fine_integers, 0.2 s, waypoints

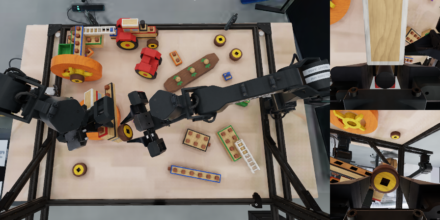R -120 88 227, -30 85 -44, -93 -36 -7, 52. L -108 148 251, -16 -51 -84, 29 -84 46, 31. Camera -172 -22 805, 20 0 -98, -1 -100 0
-11969,8839,22671,-18663,12201,10995,5164,-10820,14841,25052,25866,3274,-3137,3123

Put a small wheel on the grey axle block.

-11855,8678,23005,-18714,12282,10972,1089,-10816,14934,24982,25882,3357,-2995,0
